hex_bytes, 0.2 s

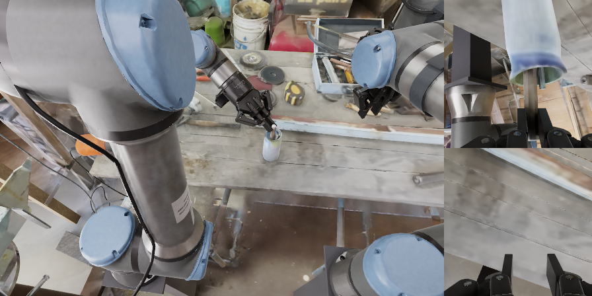R 339 533 450, 0 100 -1, 97 0 25, 30. L 98 601 468, 64 53 -56, 68 -7 73, 12. Camera 754, -5 83 55, 100 6 0

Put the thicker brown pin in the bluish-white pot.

800800800800800800A7380380180C800800800FFF
